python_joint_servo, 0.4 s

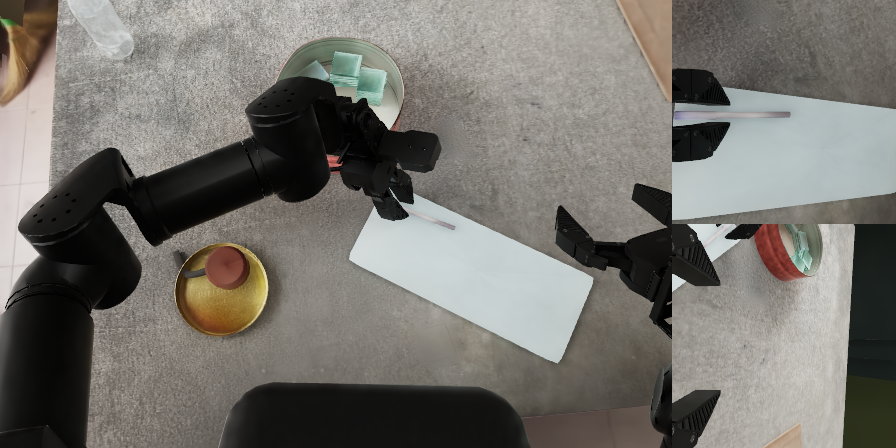R joints 28 -11 -33 -155 -5 68 43, 372 -336 157, 77 23 -60, 28 -96 -1, 108. L joints -62 20 -80 -85 6 36 -64, 401 -85 23, -15 -40 -91, -93 38 -1, 20. Camera 143 1 854, 26 3 -96, 1 -100 -3
right.servo_j([0.493, -0.190, -0.584, -2.698, -0.090, 1.187, 0.750])
right.gripper.move(0.108)
left.servo_j([-1.076, 0.342, -1.405, -1.486, 0.101, 0.627, -1.122])
left.gripper.move(0.020)

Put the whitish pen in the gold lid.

left.servo_j([-1.078, 0.341, -1.406, -1.483, 0.101, 0.628, -1.127])
left.gripper.move(0.001)
